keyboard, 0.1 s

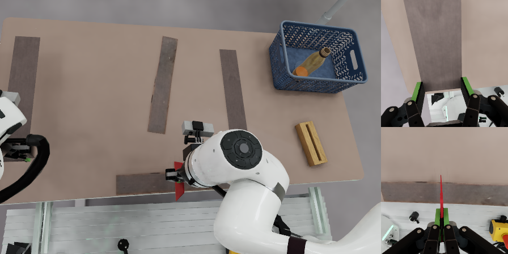R 134 764 115, -13 99 0, 99 13 6, 4. L -290 754 151, 0 100 0, 100 0 8, 64. Camera 857, 19 93 32, 98 -20 0

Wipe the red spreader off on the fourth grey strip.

R> a9 f7 w1 x4 L> x40
